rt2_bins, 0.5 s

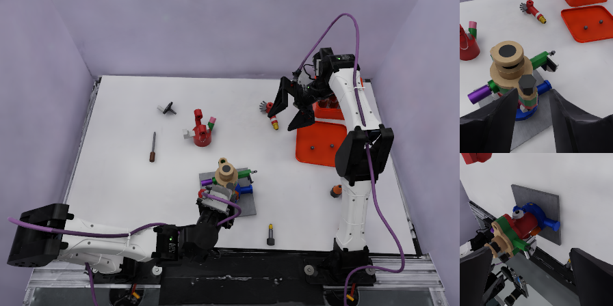R 410 -148 196, 4 66 -75, -6 -75 -66, 81. L 162 17 199, 92 -39 -10, -39 -92 4, 33. Camera -166 15 965, 51 0 -86, 0 -100 0

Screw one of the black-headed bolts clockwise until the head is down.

0 128 128 128 128 128 128 15 136 123 138 147 194 150 162
